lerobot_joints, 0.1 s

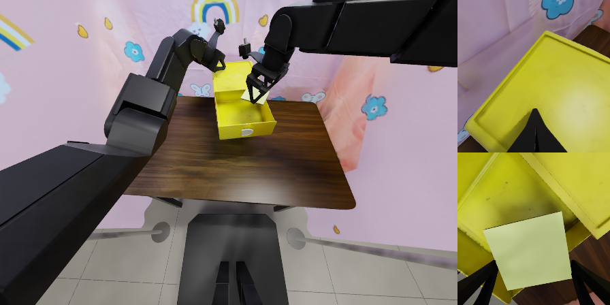R joints -94 28 100 -91 -96 -10 74, 597 -79 248, 7 13 -99, 78 -62 -2, 82. L joints 60 -6 -22 49 32 -36 -57, 793 47 234, 51 -58 -63, -75 -66 -1, 0. Torso joints 80. Base. Camera 220 24 512, 50 0 -86, 0 -100 0
{"right_j1.pos": -93.8, "right_j2.pos": 28.5, "right_j3.pos": 99.5, "right_j4.pos": -91.2, "right_j5.pos": -96.0, "right_j6.pos": -10.2, "right_j7.pos": 73.7, "right_grip.pos": 82, "left_j1.pos": 59.7, "left_j2.pos": -6.3, "left_j3.pos": -21.5, "left_j4.pos": 48.7, "left_j5.pos": 32.4, "left_j6.pos": -35.7, "left_j7.pos": -57.2, "left_grip.pos": 0, "t1.pos": 80.0, "forward.pos": 0.0, "left.pos": 0.0, "turn_left.pos": 0.0}

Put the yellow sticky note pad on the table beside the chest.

{"right_j1.pos": -93.8, "right_j2.pos": 31.0, "right_j3.pos": 99.8, "right_j4.pos": -88.6, "right_j5.pos": -96.0, "right_j6.pos": -6.8, "right_j7.pos": 73.8, "right_grip.pos": 55, "left_j1.pos": 58.8, "left_j2.pos": -6.2, "left_j3.pos": -21.8, "left_j4.pos": 48.3, "left_j5.pos": 32.4, "left_j6.pos": -35.7, "left_j7.pos": -57.5, "left_grip.pos": 0, "t1.pos": 80.0, "forward.pos": 0.0, "left.pos": 0.0, "turn_left.pos": 0.0}
